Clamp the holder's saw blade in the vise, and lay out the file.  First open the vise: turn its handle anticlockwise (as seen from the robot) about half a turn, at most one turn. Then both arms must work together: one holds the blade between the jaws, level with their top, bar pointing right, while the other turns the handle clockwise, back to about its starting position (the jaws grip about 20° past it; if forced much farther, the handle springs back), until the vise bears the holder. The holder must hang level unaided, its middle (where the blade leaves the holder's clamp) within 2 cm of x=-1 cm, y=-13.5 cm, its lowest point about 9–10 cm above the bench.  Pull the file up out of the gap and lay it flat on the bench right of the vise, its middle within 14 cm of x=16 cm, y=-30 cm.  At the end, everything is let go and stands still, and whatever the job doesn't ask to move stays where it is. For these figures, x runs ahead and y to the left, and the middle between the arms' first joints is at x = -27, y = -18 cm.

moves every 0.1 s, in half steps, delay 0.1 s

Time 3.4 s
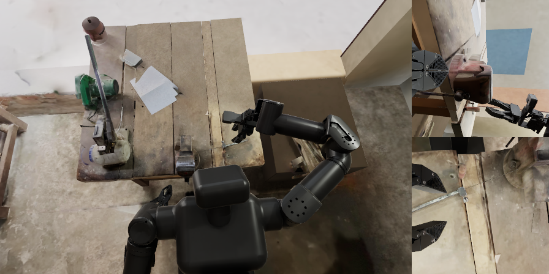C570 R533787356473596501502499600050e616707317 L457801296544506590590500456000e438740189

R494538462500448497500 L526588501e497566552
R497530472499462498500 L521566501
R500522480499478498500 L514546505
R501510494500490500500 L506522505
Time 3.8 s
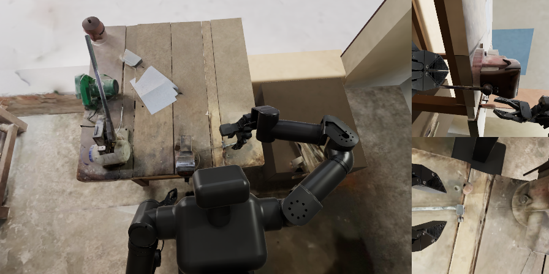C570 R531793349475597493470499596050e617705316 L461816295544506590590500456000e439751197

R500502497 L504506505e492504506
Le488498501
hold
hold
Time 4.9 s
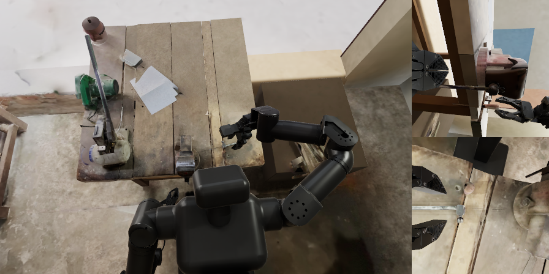C570 R531795350475597493469499595043e616705316 L463818297544506590590500456000e439754200

R499536498 L530506560e493520523
R498534497 L542506541e494518522
R499532496 L554510514
R499520496 L560512502
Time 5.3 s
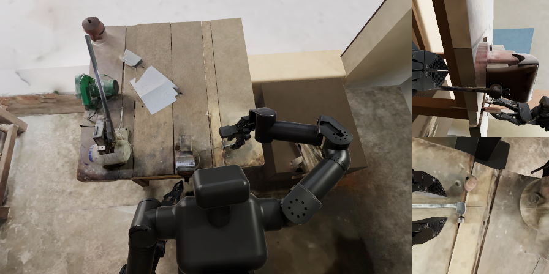C570 R531802350476597493469499595036e615708317 L470820305544505590590501456000e439757203

R499508496 L564504504
R499502498500500500464 L584486504e518496491
R499502498500500500464 L606470504e517488482
R498502497500500500475 L610440496
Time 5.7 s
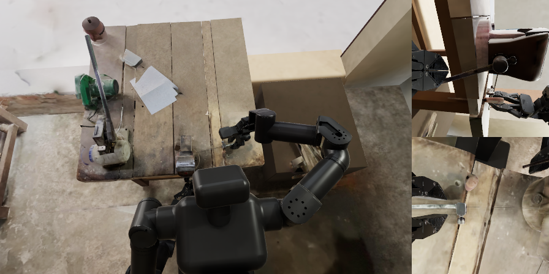C570 R532803350476597493469500595017e615709318 L484820306543506590590501457000e445758202

R498502497500500500493 L596420497
R498502497498500501493 L569396498e498446448
R498502497498500501493 L549384495e472438451
L521374491
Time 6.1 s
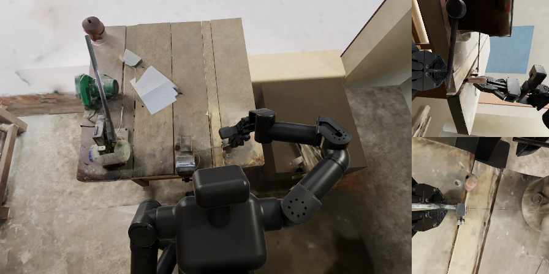C570 R531803350475597493469499595008e615709317 L502804307543506590590501457000e447749194

L498372491
L464382492e433422465
L438392492e415420477
L418412492
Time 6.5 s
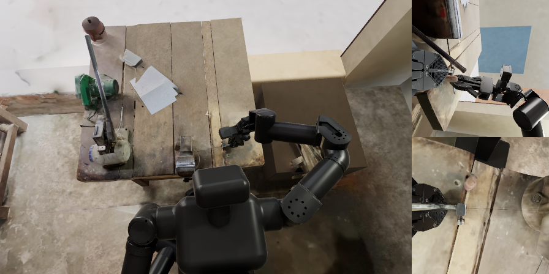C570 R531803350475597493469499595008e615709317 L499780306543505590590500457000e438735186

L401432492
L388464492
L383488491
L390522494
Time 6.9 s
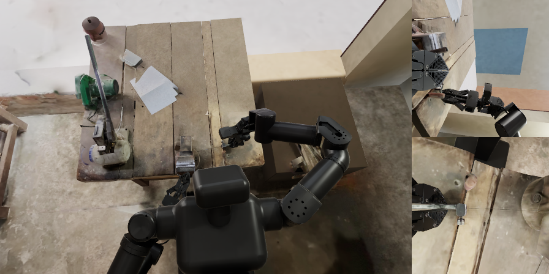C570 R531803350475597493469499595008e615709317 L477768306543504590590499457000e422722186

L400544494
L431544495
L459532499
L483514501
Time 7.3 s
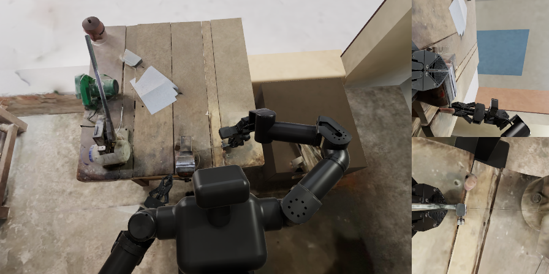C570 R531803350475597493469499595008e615709317 L460774304544505590590500456000e414719190

L493504500
L498500501
hold
hold
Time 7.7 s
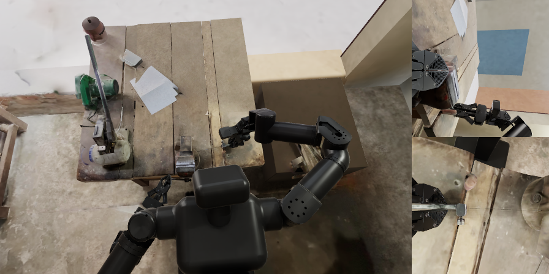C570 R531803350475597493469499595008e615709317 L458775304544505590590500456000e413720191

R503486500 L500498487
R506470501 L502496473
R506430505 L484522457
R504396509 L464546449
R484378502508506497493 L461576475
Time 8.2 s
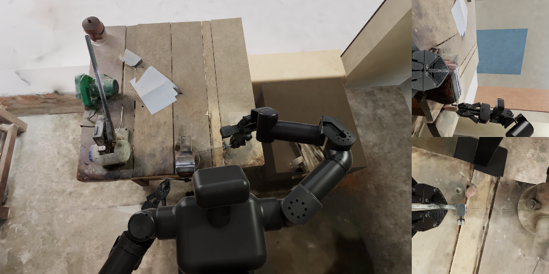C570 R533795348476596490469503595008e616706317 L457777298544504590590500456000e414720190

R470374490508512494493 L467592500
R441394462510512493493 L481568512
R429416446510514493493e419504559 L490542513
R415450422507510492493e387508569 L495516506
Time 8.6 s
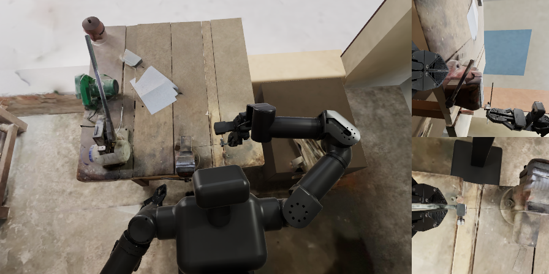C570 R527775341481598494481502598008e610698321 L451792296544506590590500456000e415729193

R409476416505514494493 L497504502
R413488416506516491493e369426549
R410484405506518488493e364386536
R425490419507518487493e381390523
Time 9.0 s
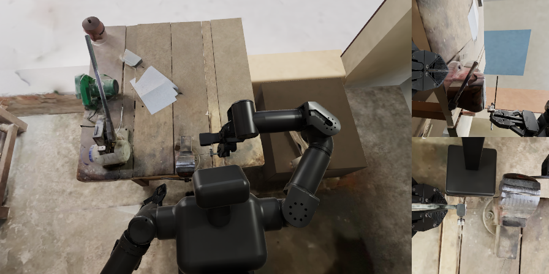C570 R514773327483598495486503599008e594696330 L450794297544505590590500456000e415732194

R448500444509518486493e401406512
R476512478509512488493e437440503
R498520504506502495493
R499510506
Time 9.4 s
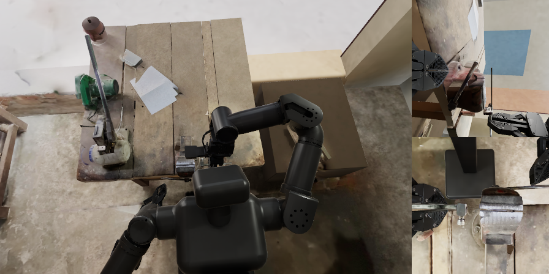C570 R505774317489599498494501600008e579683333 L450793297544505590590500456000e415732194

R497502502
R496498505
R496498505
R496498505
R498498507
R498498507
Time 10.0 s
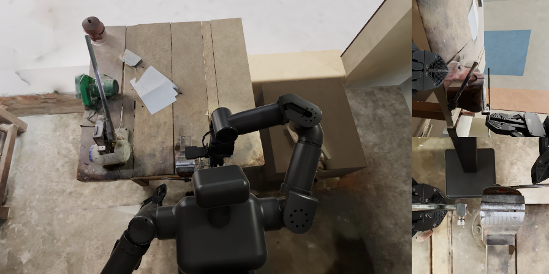C570 R505775317489599498494501600008e579684333 L450793297544505590590500456000e415732194

R498498504
R500498503
R500498503
R498498501
R498498504
R500498503
hold
R500498503
R500498503
R500498503
R498500501
R500504500501498502493
R500508500
R500510497
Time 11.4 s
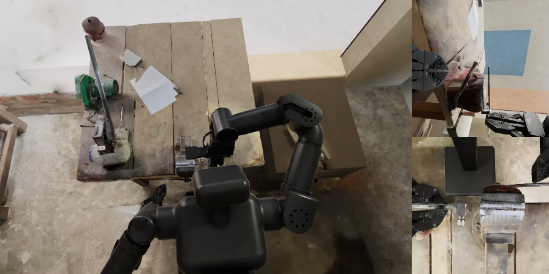C570 R505776317489599500493500600008e579684333 L450793297544505590590500456000e415732194

R499510498
R499510498e496488498
R502508499e498486497
R504506502
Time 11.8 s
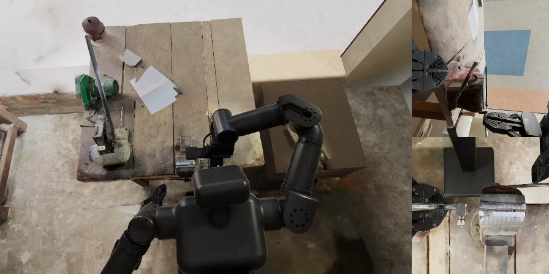C570 R505778317488599499493500600008e580684333 L450793297544505590590500456000e415732194

R500506500
R500506500
R499504498
hold
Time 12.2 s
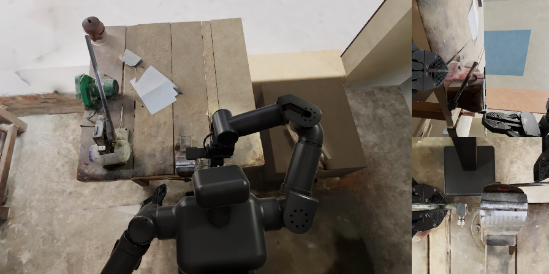C570 R505779317488599499493500600008e579684333 L450793297544505590590500456000e415732194

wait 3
R502502499 L501498517
R500504500 L501496534
L504474538
L504454532
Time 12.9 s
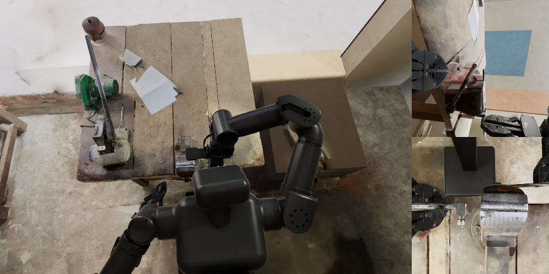C570 R505779317488599499493500600008e579684333 L451793301543506590590500457000e414731195

L514446515
L520446503
L539438498
L557424499
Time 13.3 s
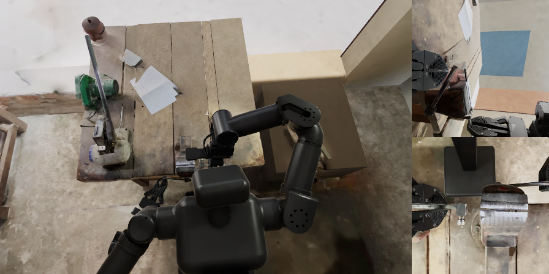C570 R505779317488599499493500600008e579684333 L454782305543505590590500457000e412725193

Re498488497 L586426500
Re498486497 L603436500
R502498503 L617462501
L621486503
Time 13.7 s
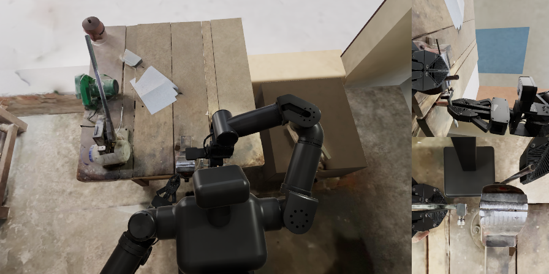C570 R505779317488599499493500600008e579683333 L472770305544506590590501456000e418720188

L616520507e582562485
L608542510e585576496
L590576512
L574594511
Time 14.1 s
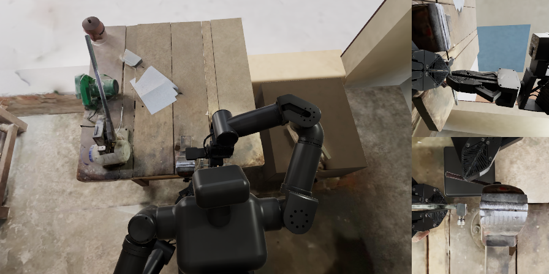C570 R505779317488599499493500600008e579683333 L496776305544506590590500456000e432731186

L543614510
L519620508e508588560
L483624508e483578566
L462620506
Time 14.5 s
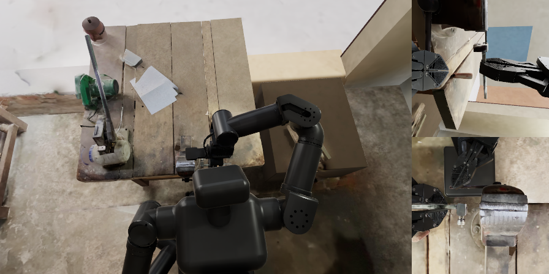C570 R505779317488599499493500600008e579683333 L503799305543505590590499457000e439748194

L429604506
L412586507
L416560506
L429536506
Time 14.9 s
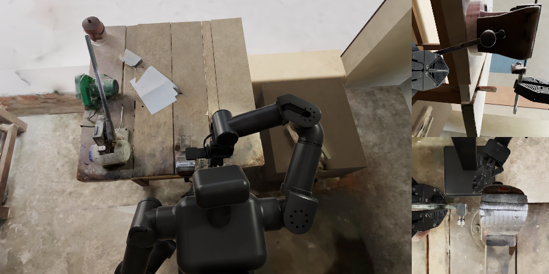C570 R505779317488599499493500600008e579682333 L489818305544505590590499456000e434758205

L440516503
L442512504
L450506503
L454504505
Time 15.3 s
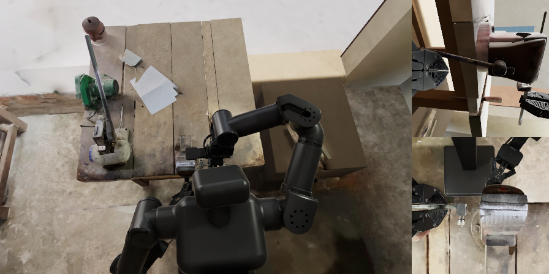C570 R505779317488599500493500600008e579682333 L479821305544505589590499456000e429759209

L475502504
L495502504
L506500498
L512500493
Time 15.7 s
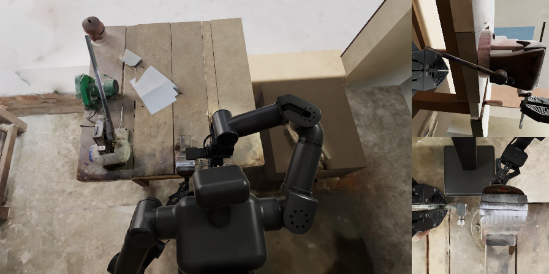C570 R505779317488599500493500600008e579682333 L476821305544505590590500456000e428758209

L513502480
L511502472
L505504481
L501502494
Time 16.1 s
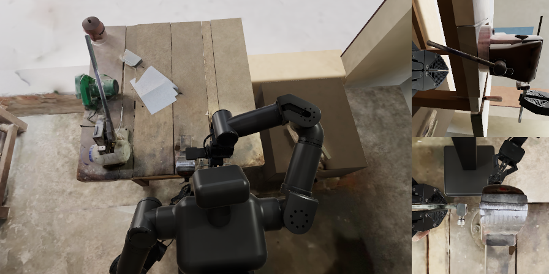C570 R505779317488599500493500600008e579682333 L478821301544505590590500456000e429758208

hold
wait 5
R500500500499500498539 L493500488
R500500500499500498539 L488500474
R498484504501498504531 L477502450498502501540
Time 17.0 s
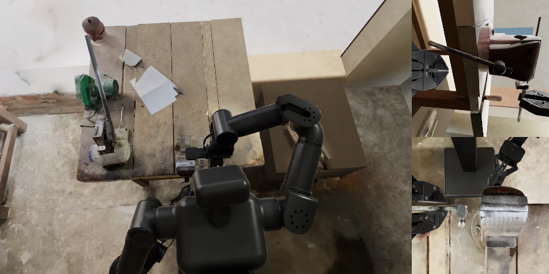C570 R505779316489599498493501600024e580683332 L477821300543505590590500457000e429757207

R497468510503500510513 L466500433498502501540
R513456530503500528500 L471504442498500501540
R530452545502500542500 L482506461498500501540
R544472554498504547500 L492502483500500500540
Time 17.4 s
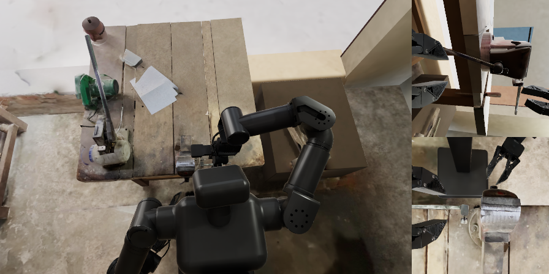C570 R507772319476597497491501600045e592685328 L472821289544505590590500456044e428755205

R537494542500502533500 L498502494498500501540
R543504540498504534500 L500500500500500500539
R532500536499502528500 L499498498499500498526
R559516541497506532500 L500500500499500498514
